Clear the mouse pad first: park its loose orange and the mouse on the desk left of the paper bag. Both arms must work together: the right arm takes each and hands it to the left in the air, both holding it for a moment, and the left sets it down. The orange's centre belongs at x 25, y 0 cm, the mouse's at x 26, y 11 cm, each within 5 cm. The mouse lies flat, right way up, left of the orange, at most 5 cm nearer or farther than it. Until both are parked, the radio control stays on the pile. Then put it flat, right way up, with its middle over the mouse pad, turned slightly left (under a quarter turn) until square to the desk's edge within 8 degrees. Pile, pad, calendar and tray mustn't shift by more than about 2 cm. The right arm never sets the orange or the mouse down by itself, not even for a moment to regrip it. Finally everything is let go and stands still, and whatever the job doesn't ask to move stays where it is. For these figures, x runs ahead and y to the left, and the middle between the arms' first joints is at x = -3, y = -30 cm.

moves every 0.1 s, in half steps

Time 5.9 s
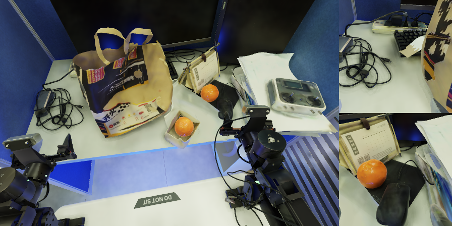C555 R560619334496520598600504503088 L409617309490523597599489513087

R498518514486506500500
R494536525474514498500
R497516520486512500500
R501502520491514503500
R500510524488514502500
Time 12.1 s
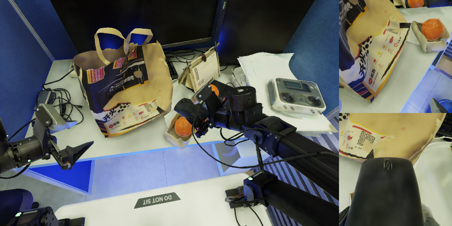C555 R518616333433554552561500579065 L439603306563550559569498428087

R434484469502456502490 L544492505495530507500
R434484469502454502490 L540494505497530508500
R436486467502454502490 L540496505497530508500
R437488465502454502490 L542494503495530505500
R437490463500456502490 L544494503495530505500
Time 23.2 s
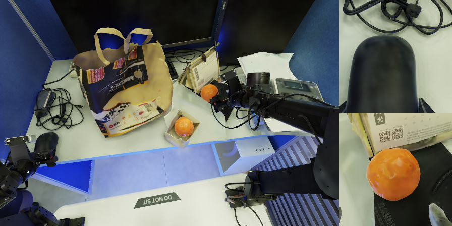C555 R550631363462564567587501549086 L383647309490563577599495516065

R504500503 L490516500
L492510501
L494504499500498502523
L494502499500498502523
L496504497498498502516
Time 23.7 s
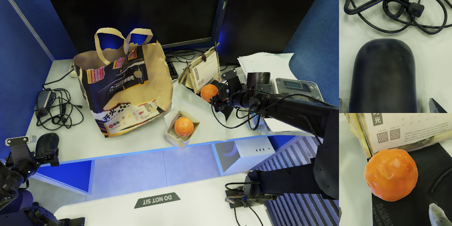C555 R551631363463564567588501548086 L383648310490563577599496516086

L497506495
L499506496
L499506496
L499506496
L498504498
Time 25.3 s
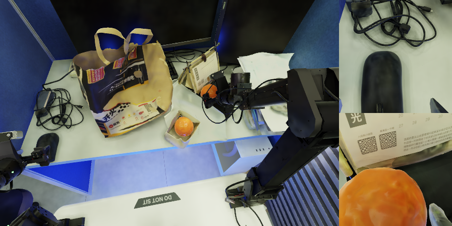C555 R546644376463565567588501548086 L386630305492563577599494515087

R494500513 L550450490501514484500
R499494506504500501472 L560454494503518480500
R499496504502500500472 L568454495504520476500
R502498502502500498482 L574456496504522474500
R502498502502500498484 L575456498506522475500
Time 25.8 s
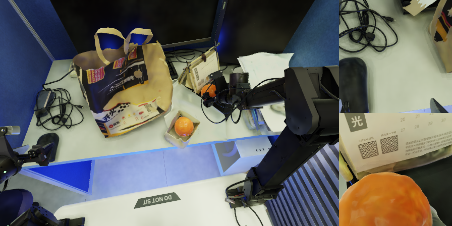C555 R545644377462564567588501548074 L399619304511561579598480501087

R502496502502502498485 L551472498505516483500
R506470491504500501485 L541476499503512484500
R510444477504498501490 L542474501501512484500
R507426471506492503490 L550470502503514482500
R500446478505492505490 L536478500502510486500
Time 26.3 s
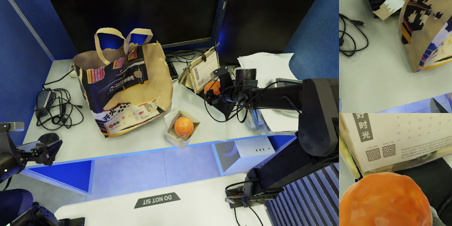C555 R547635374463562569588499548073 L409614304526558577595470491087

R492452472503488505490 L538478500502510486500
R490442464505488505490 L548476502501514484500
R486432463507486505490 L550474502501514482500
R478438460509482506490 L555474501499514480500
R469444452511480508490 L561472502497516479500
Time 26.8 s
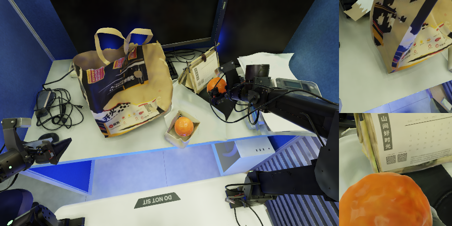C555 R546622366457558569584499554073 L420609304540555573589459481087

R468454460509480508490 L548476502497514483500
R458462459511478506490 L546480504497512483500
R447466453513476506490 L552480505495512483500
R446466457513476508490 L546482506496510485500
R444474460515476507490 L539484508496508487500
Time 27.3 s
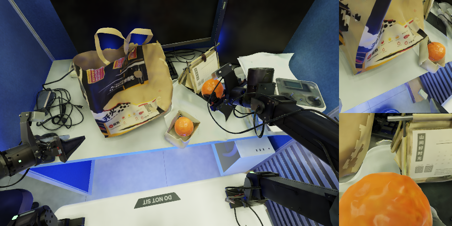C555 R537615356446551567576497564073 L432606304555552565581448473087

R436480455515474507490 L541486509494510487500
R431478454517472507490 L545484509494512485500
R430476458519472509490 L545484509494510485500
R430478458521472510490 L545484509494510487500
R428478456521472510490 L545484509494510487500
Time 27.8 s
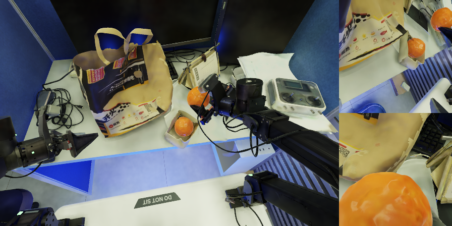C555 R522614345432542559562492578073 L443604305567550555572437469087

R452478472515482507490 L527486509498506489500
R456478474515484507490 L529486509498506489500
R445480467517480507490 L539484508496510487500
R432478456517474509490 L547482508496512485500
R456478472513484506490 L531484507498506489500
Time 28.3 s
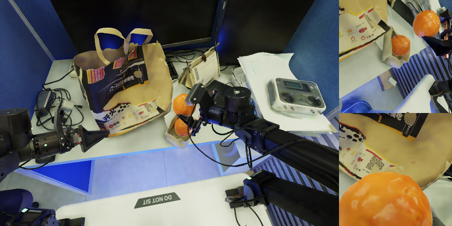C555 R510612337422535551549486586073 L452603306575546547564430467087

R458478475515484507490 L531484507498508489500
R447480467517480509490 L539484508496510487500
R433480454519474509490 L547482508494514485500
R456480472515484507490 L532482505498508489500
R458478475515484507490 L534482506498508488500
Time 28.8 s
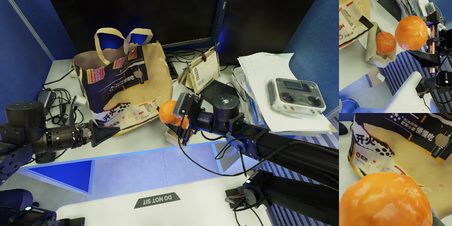C555 R498611329414529542538480590073 L460602308581543539556424467087

R447480467517480507490 L542482505496512485500
R438480457519476509490 L546482506496514485500
R456480470515484509490 L534482504498510488500
R465478478513488508490 L516484503501504492500
R465480478513488508490 L506486501
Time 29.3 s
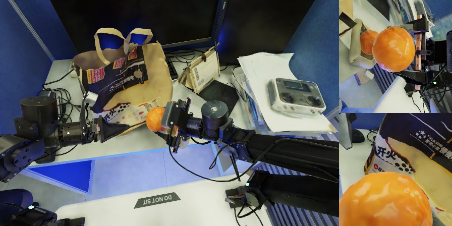C555 R488610322409524533526473593073 L466601309586539533549419467087

R465480478513486508490 L504488501
R470478483513488508490 L502490500
R476478486511492506490 L502490500
R480476489509492508490 L502490500
R481478491509494508490 L502492500
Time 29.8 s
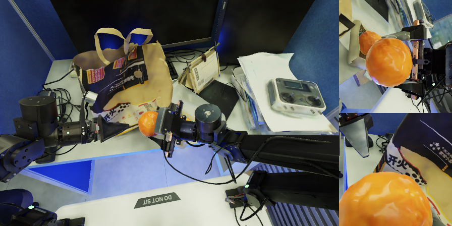C555 R483610318406521528521470593073 L467600309587538533548419466087

R482478489509492508490 L502494500
R482478489509492508490
R481478491507492507490
R485478491507494505490
R491478494505496505490
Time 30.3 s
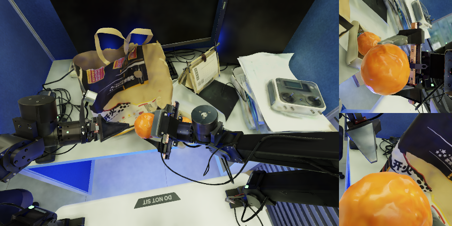C555 R480610317405520525518468593073 L467600309587537533548419466087

R494482497505496505490
R494484499503498505490
R494484499503498505490
R494484497503498505490
R496486497503498505490
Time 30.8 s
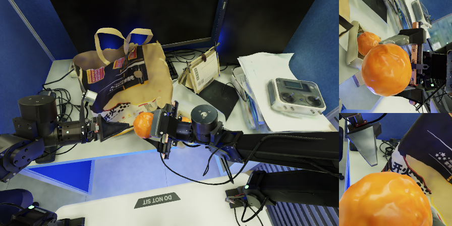C555 R480608317405519525518467593073 L467599309587537533548419466087

R498490500
R498492500
R500496500
hold
hold
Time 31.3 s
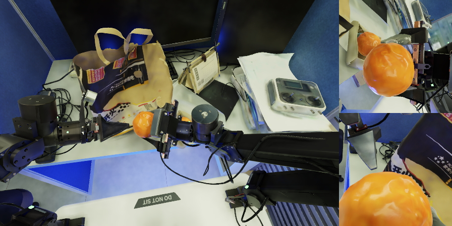C555 R480607316405517525518466592073 L467599309587537533548419466087

hold
L527512509
L548522516
L539522519
L529518519
L527518519
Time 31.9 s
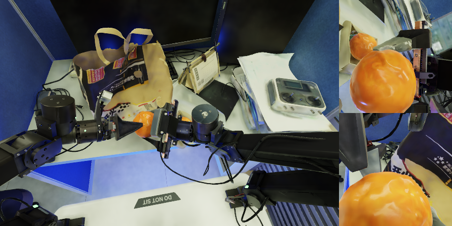C555 R480607317405517525518466592073 L476603311588537531547419465087

L526518516
L514512512
L510510512
L513510510
L513508510
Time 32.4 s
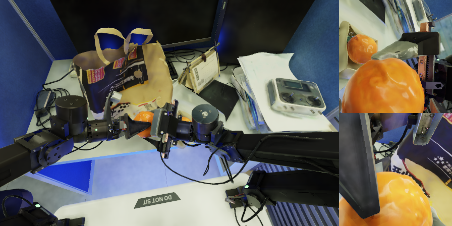C555 R480607317405517525518466592073 L480606313587537531547419465087

L511506510
L510506512
L511508510
L509506510
L503502509502498502470
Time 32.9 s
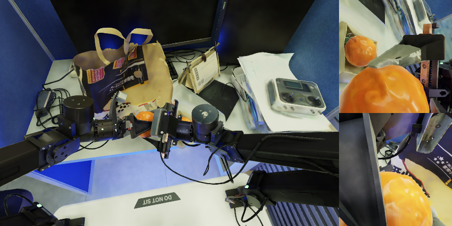C555 R480607317405517525518466592073 L483607314587537532547419465080

L499500506500498502470
L499502504500498502484
L498502502500498502487
L497502504500498500488
L497502504500498500488
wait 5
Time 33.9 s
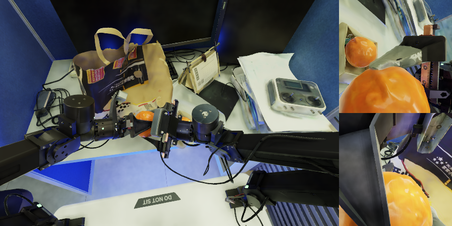C555 R480607317405517525518466592073 L483607315587537532547419465070

R498502498500500500514
R498500498500500500514
R500500498500500500510
R502506502 L503494496
R502506502 L503494496
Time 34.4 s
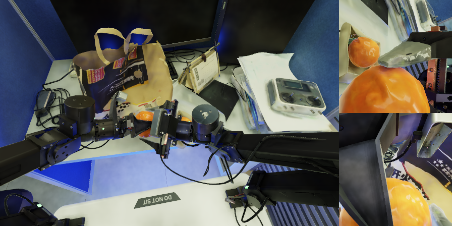C555 R479606316404516524518466592086 L483608315586538533549419467070

R502506502 L503494496
R502506502 L503494496
R523500496 L476486488502502500490
R544496491 L446480481504500503490
R553494486 L435482475
R554496491499502494500 L431500476502496512490
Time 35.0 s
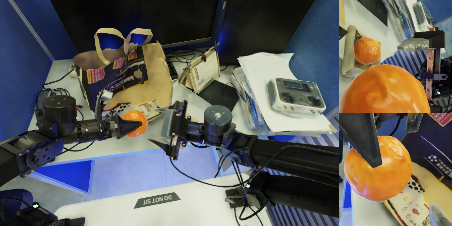C555 R487604315405516526519465592086 L473603312586538535549421464070

R556496495502504490500 L428510480505494517490
R551500498502504488500 L429516486507492519490
R550504504500506486500 L431520487509492522490
R551502510501508484500 L429522486511490522490
R549498512503510484500 L431522489509490522490
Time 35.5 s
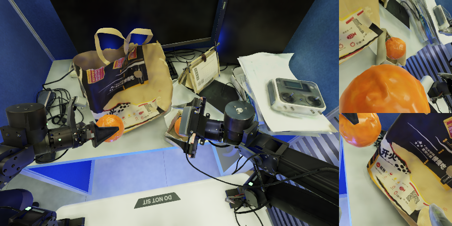C555 R500603317409523533523461589086 L456605310575546547564432464070

R549498512503510484500 L429522490509490522490
R552498515505510483500 L427520488510490524490
R550496514505508483500 L433520487509492522490
R550496514505508483500 L435524489509492522490
R552496515503510482500 L433528491508492524490
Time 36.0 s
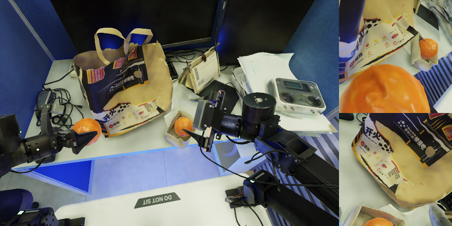C555 R513600321416533544526454585086 L438608309560553560579449466070

R547496512503510484500 L441524490507494521490
R549494512505510485500 L444530495505492521490
R556494515505510483500 L443536501504490523490
R547494512505508485500 L453532502503492519490
R545496507503506484500 L450538508502488523490
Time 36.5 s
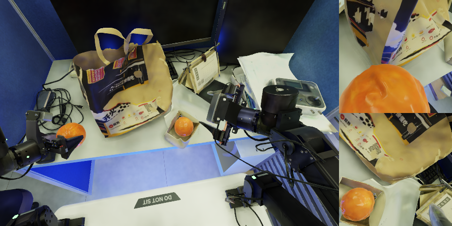C555 R526598326427541554529447579086 L425615309544559567589465472070

R555496509505510483500 L447546514502486527490
R545496507504508487500 L453542515500486524490
R544498505504506487500 L456542519498486524490
R552496506505508485500 L454550523498484526490
R544496505504508487500 L458546519498486522490
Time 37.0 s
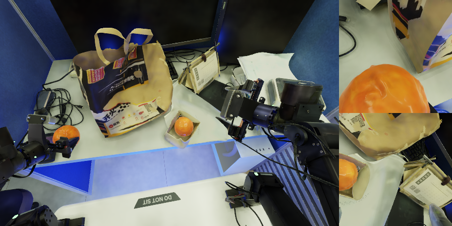C555 R540597329439547564530439574086 L414626313524566571597482483070

R548498504503508484500 L460546520500486522490
R562496506505510483500 L458550523500486522490
R542498503504506487500 L467538515499490518490
R541500499504506487500 L478532513500494512490
R557498501505510485500 L482540513501494508490
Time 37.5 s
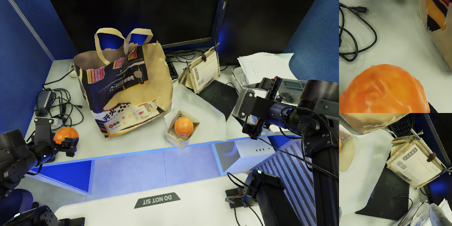C555 R553596331453551572529433568086 L408636317511569572599494490070

R542498501504506488500 L485532506499494506490
R541500497504506488500 L489528506
R555498497507510485500 L490536509
R541498499504506488500 L493532503
R541500497504506487496 L495510503
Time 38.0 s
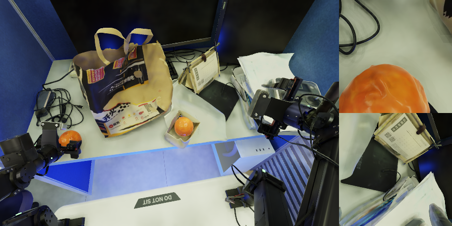C555 R566596331467554578527427562086 L407643318509569572600495491070

R556500495507510485500 L495500503
R543500495506506489500 L496504497
R541500495506504489500 L496504497498500502518
R556500493507510485500 L496504497498500502518
R543500495506508489500 L498504498498500502511
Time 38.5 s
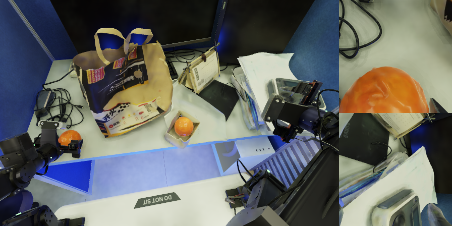C555 R580597330482554582524421557083 L406643318509568573600496491086

R543500495508506487500 L501506496
R556502493509510485500 L501506496
R546504493506508487500 L499506496
R545502495506506487494 L499486484
R558504493509510485494 L499466471
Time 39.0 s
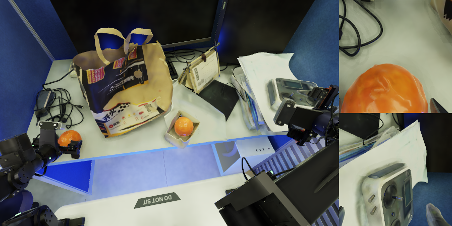C555 R593597328496551586519416551079 L406641317508568572600497492086

R545504495506508487500 L500472476
R547500496507508485500 L503474470
R562502492509510483500 L504464466
R550502494508508489500 L504470474
R545500495508508487500 L507468473
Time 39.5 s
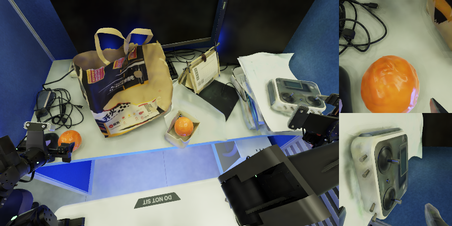C555 R607599325511547587514412546078 L405632311507569572600498492086

R549500496509508485500 L505458472
R549502496506510487500 L506458477
R524498500505504493500 L508470479
R508498501 L507472483
L506474487
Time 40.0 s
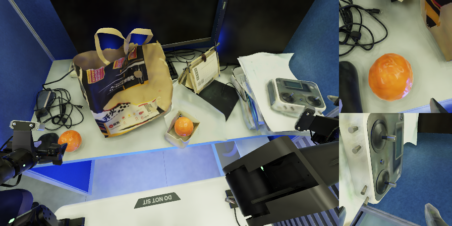C555 R614599325519543588508410543078 L405623307507569572600498492086

L506478489
L506482491
L505484493
L505486493
L505486495
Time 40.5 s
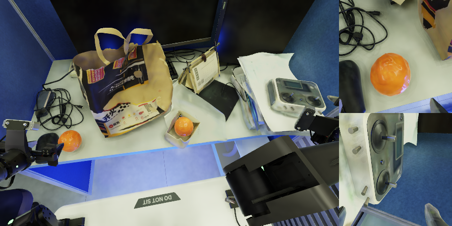C555 R614599325518543588509410542078 L405619305507569572600498492086

L505484495
L505488497
L507494497
L506498499
L504498501
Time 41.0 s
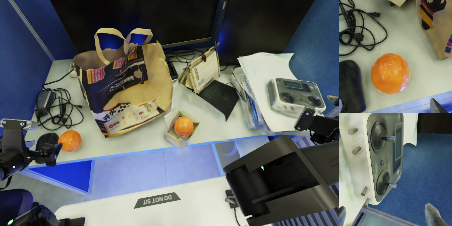C555 R614599325518543588509410542078 L405617304508569572600497492086

hold
L504498501
hold
hold
hold
hold
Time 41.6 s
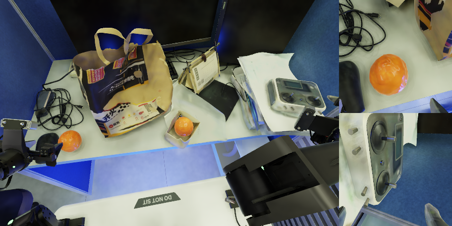C555 R614599325518543588509410542078 L406617304509569572600497491086

R507522505512498498500
R514544511527496494500
R520548515536494492500
R523536518539494486500
R523528518537496484500
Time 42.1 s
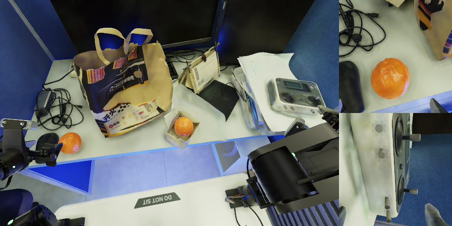C555 R616613327515523596509403522078 L406617304509569572600497491086

R523522520535496484500
R520508526527498484500
R515496531521500485500
R513494533512502488500
R513494535507504493500
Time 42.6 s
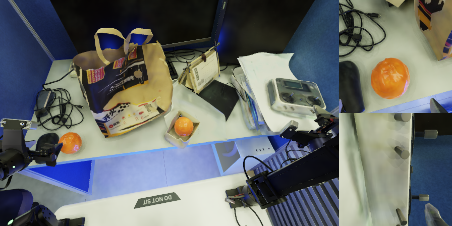C555 R619617334513507599502400507078 L406617304509569572600497491086

R514496537505504495500
R514500537503506496500
R513498520503506496460
R509498506500506498460
R506496501500504498468
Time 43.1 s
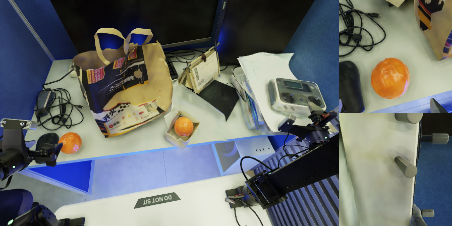C555 R621618339513505599501400505047 L406617304509569572600497491086

R506498499500504500484
R506498501500504500484
R506498501500504500484
R506474501
R506448499
